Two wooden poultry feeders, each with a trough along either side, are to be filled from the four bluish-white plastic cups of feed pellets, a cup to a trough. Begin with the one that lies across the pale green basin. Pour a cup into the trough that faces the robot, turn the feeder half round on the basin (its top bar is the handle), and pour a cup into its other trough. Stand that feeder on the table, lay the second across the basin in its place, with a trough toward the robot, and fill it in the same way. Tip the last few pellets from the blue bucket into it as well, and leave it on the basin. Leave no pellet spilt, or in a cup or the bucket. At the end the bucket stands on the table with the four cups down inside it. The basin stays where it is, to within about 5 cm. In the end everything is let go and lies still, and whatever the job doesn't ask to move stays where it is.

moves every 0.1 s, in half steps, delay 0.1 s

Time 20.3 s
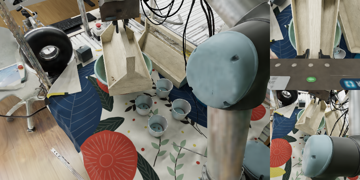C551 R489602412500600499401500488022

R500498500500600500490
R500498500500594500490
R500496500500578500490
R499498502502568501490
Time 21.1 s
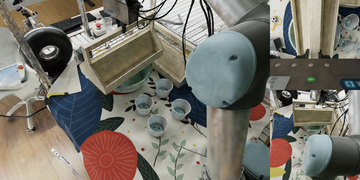C551 R489602412500600499432501574022

R499504502
R499500502
R500500500
R500500500
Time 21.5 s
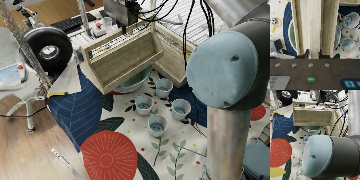C551 R489603413500600500434501575022

R500500500
R500500500
hold
hold
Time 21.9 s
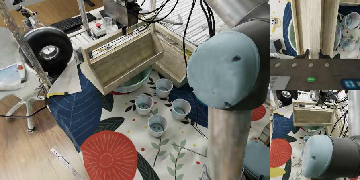C551 R489604413500600500434500575022

hold
hold
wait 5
R500500500500500500540
R500500500500500500540
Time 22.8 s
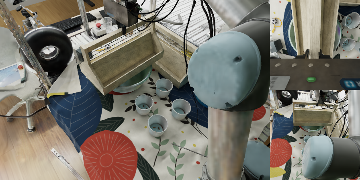C551 R489603413500600500434500575025

R501478498498498499540
R501456498497494501540
R506450492496480503540
R511464486495470506528
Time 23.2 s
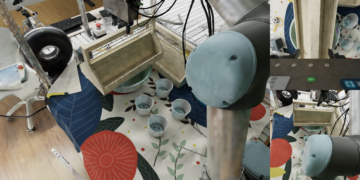C551 R489598412499600500432500573083

R521466475494460508511
R524456469493460510500
R529450463494460508500
R532450462494462508500
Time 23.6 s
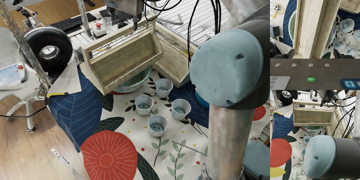C551 R492591408495600496417498555102

R530456466497468507500
R525464470497474505500
R513480482498486504500
R506492492
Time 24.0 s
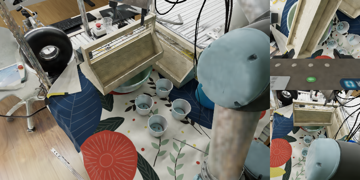C551 R497583402492599492408496538102

hold
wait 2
R499506497499498497500
R494524484498488495500
R488548465497472488500
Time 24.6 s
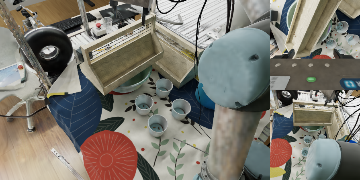C551 R497583401492599492407496536102

R481576442493456481500
R479590423492440476500
R482610405489428472500
R488622392486416469500
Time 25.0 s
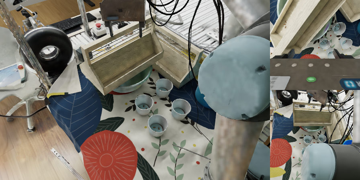C551 R494596390507599488401508508102

R496628378483408465500
R508626373481400462500
R519626369478396458500
R531620371474392457500
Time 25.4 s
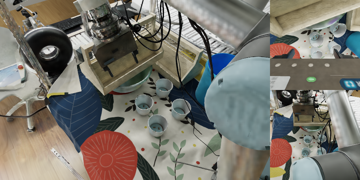C551 R494619369536593490417527451102

R542612376473392454500
R553602386472392453500
R558588397472398451500
R559576409472404451500
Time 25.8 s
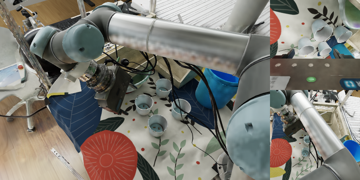C551 R502638347562578509475530408102

R557564423474412452500
R555554437477422456500
R548542452480432459500
R540532464483446465500
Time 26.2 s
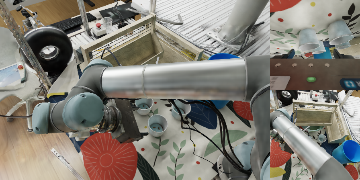C551 R512650333571561534533513407102

R530522475489458472500
R519514485494476484500
R508506493499488493500
hold
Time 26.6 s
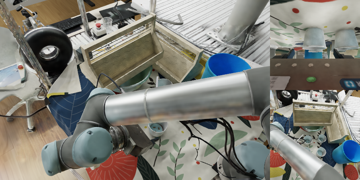C551 R517653329570553547556500417102

hold
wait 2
R523520518
R566552547
R588564558
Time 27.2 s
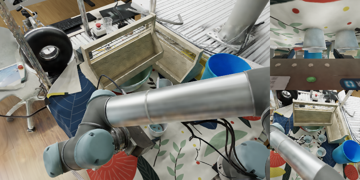C551 R520656331570553548556500417102

R561542538
R519512511
hold
hold
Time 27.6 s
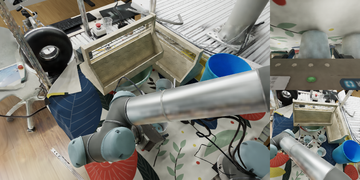C551 R529662337570553548556500417102

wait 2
R500500500500500500460
R500500500498500499460
R500500500500500500460
R500500500500500500460
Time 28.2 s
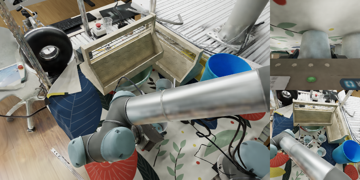C551 R529662337570553548557500417079

R502500501500500500460
R502500501498500499460
R498470508500494504490
R495440515502488510490
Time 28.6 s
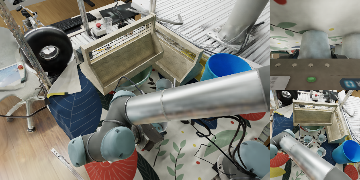C551 R529662337570553548557500418079

R485408541503480517490
R479400558503476521490
R471398579502476523490
R470402585502478523490
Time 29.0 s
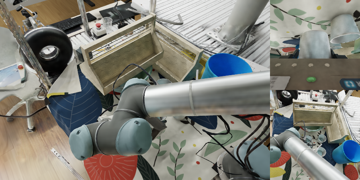C551 R526647344558559556566508425079

R468406594499478524490
R467406595501478525490
R467410595499478526490
R466412594500476529490
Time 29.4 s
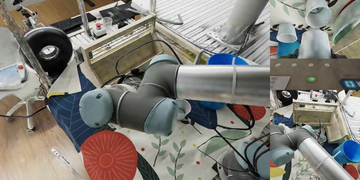C551 R520630361539566563573519435079

R467420586495474533490
R470428576494472535490
R477448558493476532490
R482462542492478530490
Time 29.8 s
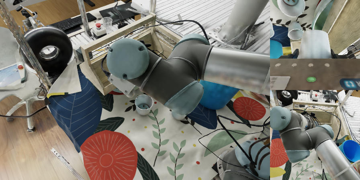C551 R514616376515574566578533446079

R490482520496488518490
R496492509498494508490
R500500500
hold
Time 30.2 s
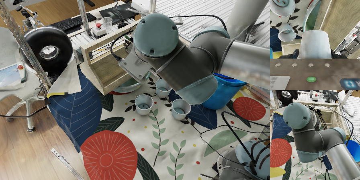C551 R512612380502576565578540451079

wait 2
R497496507497494507490
R491490514494486517490
R488488521489478528490
R485492522486476533490
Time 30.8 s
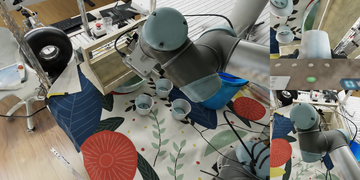C551 R511611381494578563578543454079

R486500524485476535490
R484504523485476535490
R486510524484476532490
R485512526483478532490
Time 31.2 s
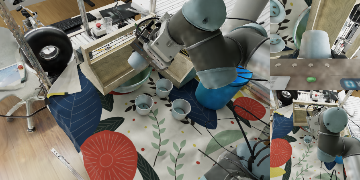C551 R508611385468579552573556461079

R490510520488484521490
R491512518486486520490
R490516517484484519490
R492516521483486521490
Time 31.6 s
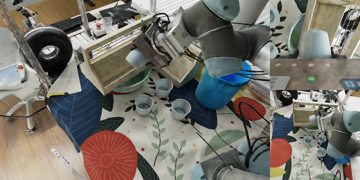C551 R506613389451577541569563464079

R490514522484484519490
R489512523483484521490
R489512523484484519490
R490510522483486521490
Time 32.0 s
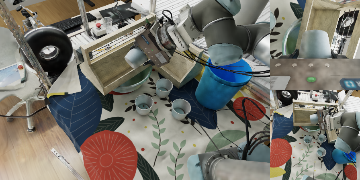C551 R504616392438573527564568464079

R489510523481484522490
R491508522482486520490
R489506523480484519490
R489504523477484520490
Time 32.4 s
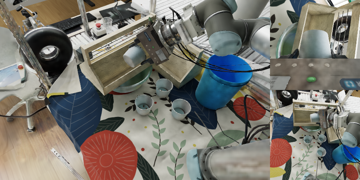C551 R502618396427567513559571461079

R491502522481486517490
R493502519481486517490
R494502517477484520490
R493500519468480525490
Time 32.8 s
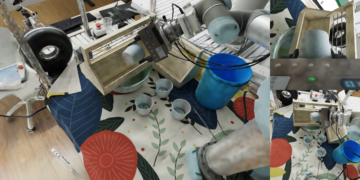C551 R501618399419559497554572457079

R495498515466480524490
R496498509465486523490
R497498505464490525490
R499498502462496524490
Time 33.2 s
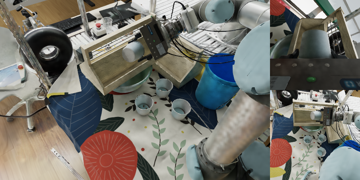C551 R499618401413543477549570448079

R501496503465498523490
R501498503469502518490
R501498503474502516490
R501500503487500509490
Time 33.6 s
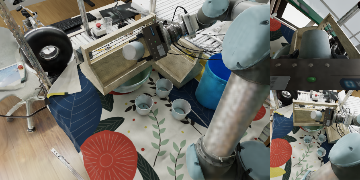C551 R499618401409525469540563434079

R501500503494500504490
R504490497503504490490
R506480492504508482490
R511468481508512470490
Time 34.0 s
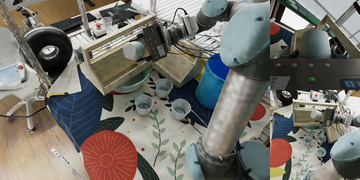C551 R500617400408524469540561431079

R516466477508514464490
R518464471509516458490
R517464470509514458490
R517464468511514459490
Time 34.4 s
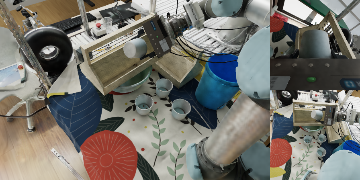C551 R503611396414546479547555430079

R517466468511514459490
R518464467511516459490
R518464467509516458490
R520460467511516459490
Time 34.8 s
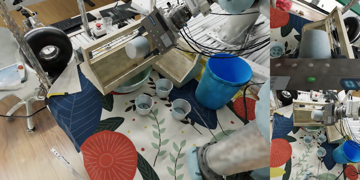C551 R506605391427568489553546429079

R520462467511516459490
R520462467511516459490
R520460467511516459490
R521458466511514459490
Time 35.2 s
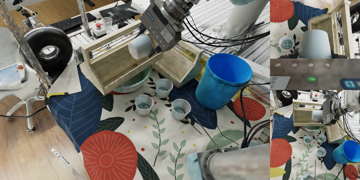C551 R510599385447585501557536426079

R521458466511514459490
R522460464511516459490
R524460465511516459490
R520464467509514462490
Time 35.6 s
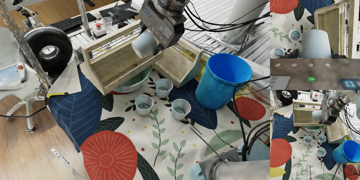C551 R514591378471595511558526423079

R518466471508512464490
R510480483506508478490
R504492491503504490490
hold
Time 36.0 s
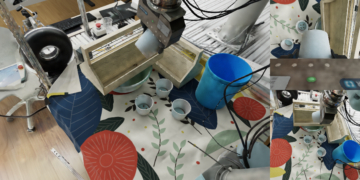C551 R517586374491598517557519420079

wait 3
R505514498497502496490
R517552488494508484490
R539604474491516469490
R560650458492520452490
R583672447496522440490
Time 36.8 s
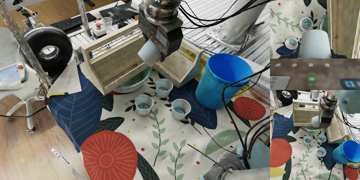C551 R521598371504599514553510416079

R599672441505520429490
R611658445516516426490
R615636451528506424490
R606606464536498431490
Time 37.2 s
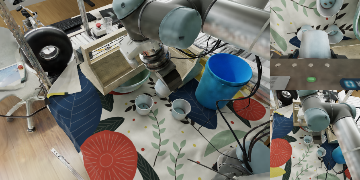C551 R539627361546587515543493410079

R591576477538490440490
R570552489537484451490
R549534495530482466490
R526518497521486479490
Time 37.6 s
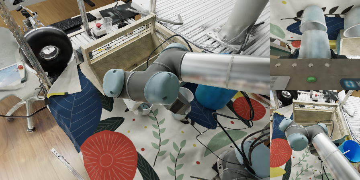C551 R555641357572560536546498411079

R512508499509494491490
hold
hold
hold
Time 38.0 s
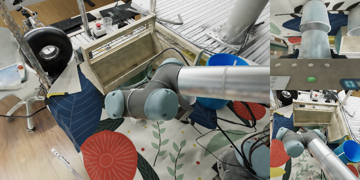C551 R557643357574553542550500413079

hold
R499522502
R499564502
R500582500
R500554500
R500516500
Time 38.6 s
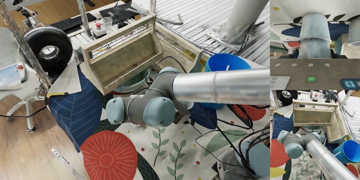C551 R557652357574553542550500413079

hold
hold
hold
R500500500502500501524
R500500500502500501524
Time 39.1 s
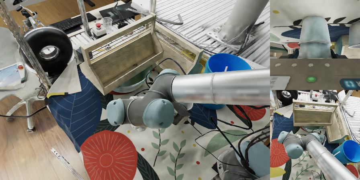C551 R557654357574553542550500413080

R496468503499500502521
R494436504496500505505
R468410525488498516500
R448408544482494524500
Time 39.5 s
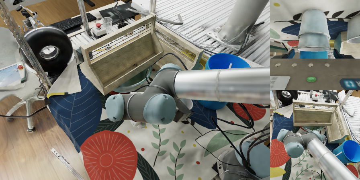C551 R556647357573555542550499413102

R428406563479492530500
R425408564479494530500
R422410565479496530500
R423410563477494529500
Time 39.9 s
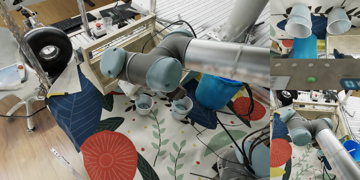C551 R544630368560571536554498416102

R425414564478494527500
R425414564478494527500
R422414565479494530500
R422412565479494530500
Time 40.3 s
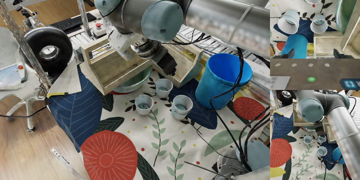C551 R530614379545585527557496418102

R422412565478494532500
R424412566479494530500
R425414564478494532500
R422414565478494532500
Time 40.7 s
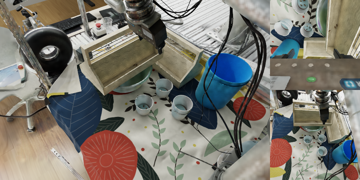C551 R516598391526595517561497421102

R425414564477494533500
R426414562478492532500
R440428551483494525500
R451444543486496520500
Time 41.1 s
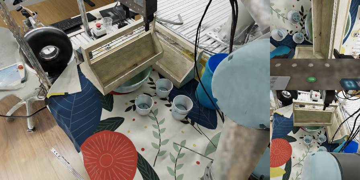C551 R503582402506600504565499424102

R476472522493498510500
R489488513
hold
hold
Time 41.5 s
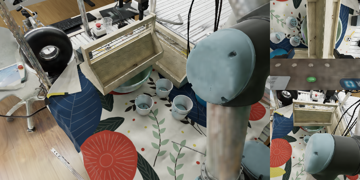C551 R498577406500600500566500425102

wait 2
R493516505
R479554521
R463604535
R455634538
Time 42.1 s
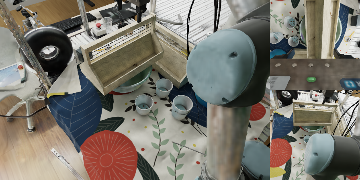C551 R496583408500600500566500425102

R459634529
R474598516
R488546506
R498510499
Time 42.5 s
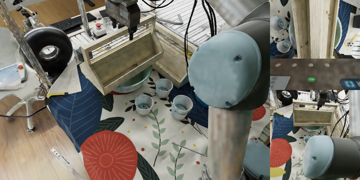C551 R490604413500600500566500425102

R501496498
hold
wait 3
R500498500500500500460
R500500500500500500460
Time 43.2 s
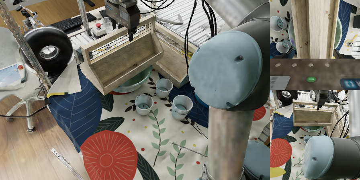C551 R489605413500600500566500425096

R500500500500500500460
R500502500500500500460
R500500500500500500460
R500500500500500500460
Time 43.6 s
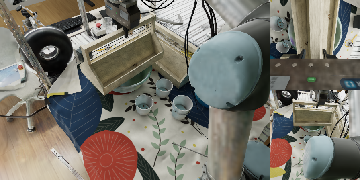C551 R489604413500600500566500425036

R500500500500500500473
R500500500500500500480
R500500500500500500480
R500500500500500500479
R500476500
R500450500
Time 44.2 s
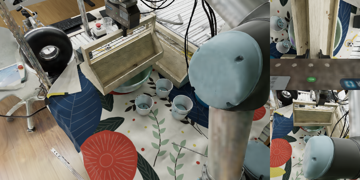C551 R489604413500600500566500425022

R499454502
R499482502
hold
hold
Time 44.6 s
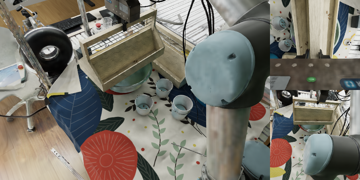C551 R490598413500600500566500425022

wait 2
R495500491500496500490
R484496464500484500490
R468492418500464500490
R457484373500444500490
R453486335500430500490
